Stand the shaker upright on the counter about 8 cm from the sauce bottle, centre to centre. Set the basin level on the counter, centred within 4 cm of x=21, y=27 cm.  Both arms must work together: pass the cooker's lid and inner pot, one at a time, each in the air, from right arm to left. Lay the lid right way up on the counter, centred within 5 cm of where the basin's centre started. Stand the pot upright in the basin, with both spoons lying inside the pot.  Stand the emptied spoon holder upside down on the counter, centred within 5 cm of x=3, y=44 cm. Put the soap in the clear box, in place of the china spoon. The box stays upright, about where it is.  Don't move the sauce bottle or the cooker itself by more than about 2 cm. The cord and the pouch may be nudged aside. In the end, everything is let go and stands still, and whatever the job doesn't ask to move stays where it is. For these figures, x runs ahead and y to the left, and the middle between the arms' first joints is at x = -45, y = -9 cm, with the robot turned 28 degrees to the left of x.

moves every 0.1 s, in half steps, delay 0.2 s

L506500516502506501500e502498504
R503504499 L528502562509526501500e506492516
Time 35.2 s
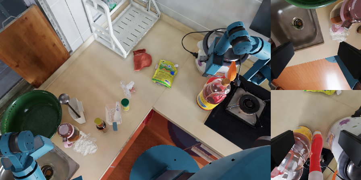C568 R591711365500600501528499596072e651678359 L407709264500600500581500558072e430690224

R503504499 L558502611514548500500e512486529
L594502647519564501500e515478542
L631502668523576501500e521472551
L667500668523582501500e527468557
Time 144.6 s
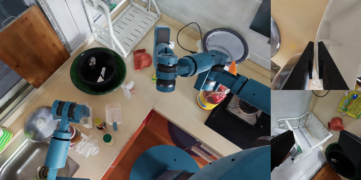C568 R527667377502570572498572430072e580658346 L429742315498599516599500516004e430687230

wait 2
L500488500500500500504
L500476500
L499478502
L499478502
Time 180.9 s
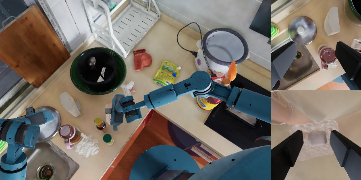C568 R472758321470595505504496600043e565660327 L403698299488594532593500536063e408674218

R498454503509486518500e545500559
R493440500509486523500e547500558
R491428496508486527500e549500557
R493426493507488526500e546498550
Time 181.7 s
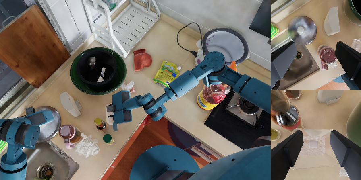C568 R469736319442581507490484598043e580660344 L403698299488594532593500536063e408674218

hold
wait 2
R507492507498506499500e507500504
R527466525492516494500e519498518
R551438542485524490500e534492532
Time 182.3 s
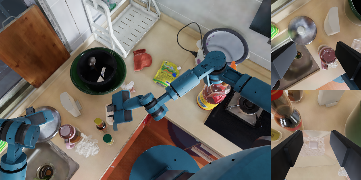C568 R470735320442581508492485598043e582660347 L403698299488594532593500536063e408674218

R566420549482528490500e545488540
R576414549483526489500e547488541
R571424538487520491500e541490532
R545450523491512496500e527494521
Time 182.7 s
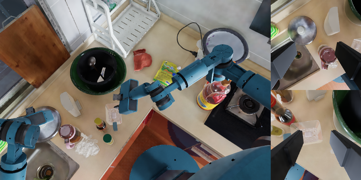C568 R484719329452587508510496599043e588658352 L403698299488594532593500536063e408674218

R516482508e510498507
R503496502
hold
hold
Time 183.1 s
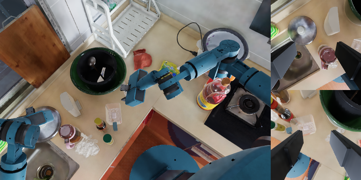C568 R490713332453588507515500599043e593657356 L403698299488594532593500536063e408674218

hold
hold
hold
hold
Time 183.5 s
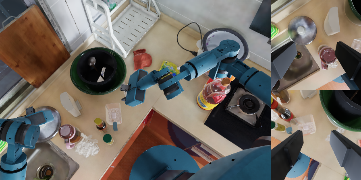C568 R490713332454588507515500599043e593657356 L403698299488594532593500536063e408674218

hold
hold
hold
hold
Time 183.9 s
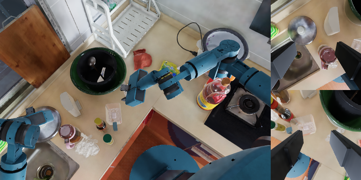C568 R490713332454588507515500599043e593657356 L403698299488594532593500536063e408674218

hold
hold
hold
hold
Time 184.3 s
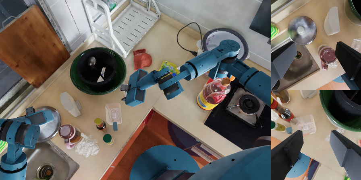C568 R490713332454588507515500599043e593657356 L403698299488594532593500536063e408674218

done
